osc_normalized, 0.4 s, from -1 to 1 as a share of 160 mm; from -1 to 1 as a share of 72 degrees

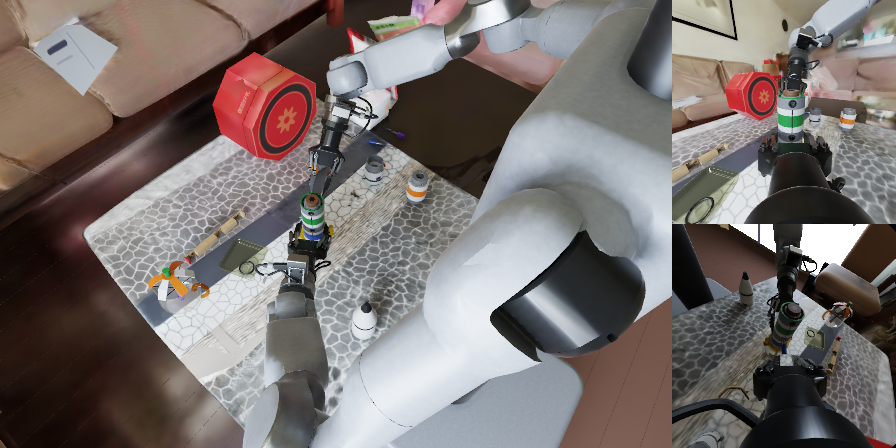R 502 -78 127, -15 61 -78, 81 53 26, 26. L 460 -17 105, 50 -83 -25, -86 -51 0, 56. Camera 28 449 992, 36 -46 -82, -79 -62 0

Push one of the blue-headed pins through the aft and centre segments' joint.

[0.001, -0.011, -0.009, 0.003, -0.001, -0.002, 0.96, 0.002, 0.000, -0.001, 0.000, 0.000, 0.000, 0.67]
